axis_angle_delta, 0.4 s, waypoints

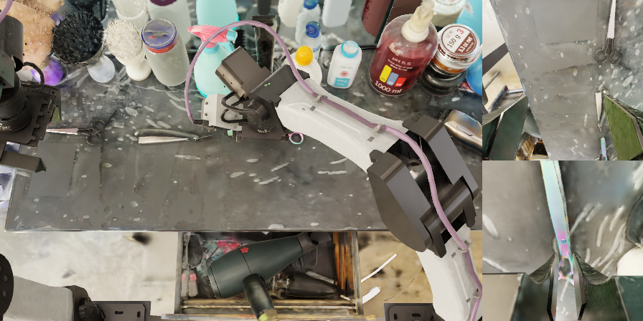R 366 -22 20, 23 13 -96, 97 -5 23, 16. L 285 363 158, 2 30 -95, 99 -13 -3, 86. Camera 6 4 848, 33 4 -94, 1 -100 -4

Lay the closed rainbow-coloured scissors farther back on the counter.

right position: 0.1 -0.1 0.2; rotation: 0.44 -0.13 -0.89 0.6; gripper: 3.0
left position: 0.0 0.0 0.1; rotation: 0.82 -0.22 0.53 0.3; gripper: 8.7
